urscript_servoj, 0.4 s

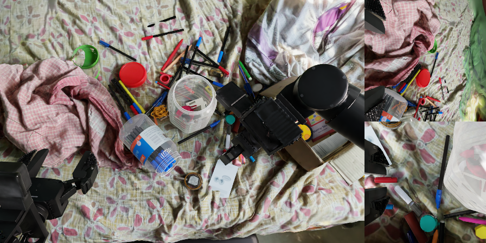R joints -54 -47 62 -97 -125 78 -52, 352 -161 33, -2 19 -98, 54 -83 -16, 21. L joints 20 17 19 -162 47 80 18, 375 225 171, 81 -12 -57, -16 -99 -1, 82. Camera 212 -8 753, 32 -4 -95, -11 -99 0
servoj([-0.9487, -0.8174, 1.0787, -1.6907, -2.1862, 1.3543, -0.9152]) # right
rq_move(192) # right
servoj([0.3565, 0.2918, 0.3282, -2.8228, 0.8248, 1.3893, 0.3123]) # left
rq_move(0) # left

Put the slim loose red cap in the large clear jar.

servoj([-0.9977, -0.8289, 1.1624, -1.6985, -2.1438, 1.3050, -0.8353]) # right
rq_move(194) # right
